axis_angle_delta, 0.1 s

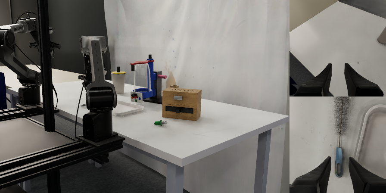R 248 166 59, 11 16 -98, 21 -97 -13, 33. L 154 419 246, 57 48 -67, 62 -78 -3, 25. Camera -523 -1103 349, 65 73 -20, 75 -66 0

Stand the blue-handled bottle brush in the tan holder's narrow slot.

right position: 0.1 0.2 -0.4; rotation: 0.36 -0.93 -0.06 1.0; gripper: 3.3
left position: -0.1 -0.1 -0.4; rotation: -0.50 0.82 -0.28 0.8; gripper: 2.6
